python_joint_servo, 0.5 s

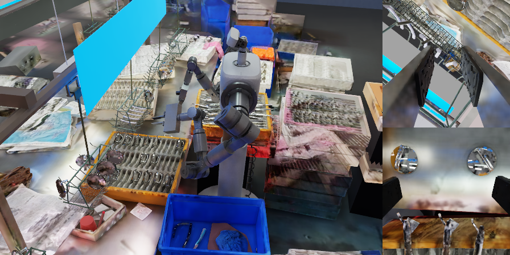R joints 120 -71 -82 -115 22 131 3, 392 -421 299, 25 1 -97, -1 -100 -2, 94. L joints 51 98 141 108 17 -85 -79, 478 -9 424, 90 -25 -37, -3 79 -61, 26. Camera 36 1616 1520, 11 -82 -56, -99 -14 0
right.servo_j([2.097, -1.247, -1.436, -2.006, 0.380, 2.294, 0.050])
right.gripper.move(0.094)
left.servo_j([0.893, 1.710, 2.466, 1.893, 0.290, -1.478, -1.375])
left.gripper.move(0.026)

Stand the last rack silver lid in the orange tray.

left.servo_j([0.702, 1.763, 2.730, 1.747, 0.363, -1.219, -1.092])
left.gripper.move(0.032)
